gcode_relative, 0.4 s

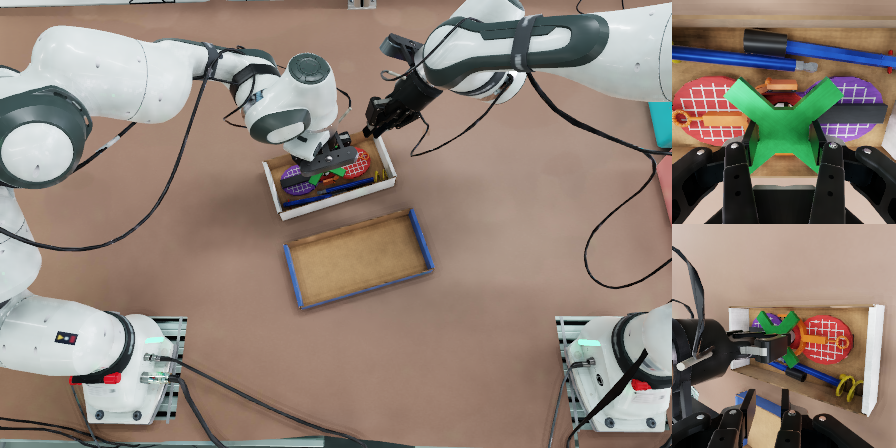R 435 -16 193, -19 59 -79, 23 -75 -62, 26. L 429 99 58, -1 0 -100, -31 95 1, 50. Camera -65 22 1036, 33 4 -94, 1 -100 -4

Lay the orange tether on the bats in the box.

T1 G91 G1 X0.0 Y0.0 Z0.0 A0.0 B0.0 C0.0 S26.2
T2 G91 G1 X1.2 Y-1.1 Z11.8 A0.0 B0.0 C0.0 S9.9
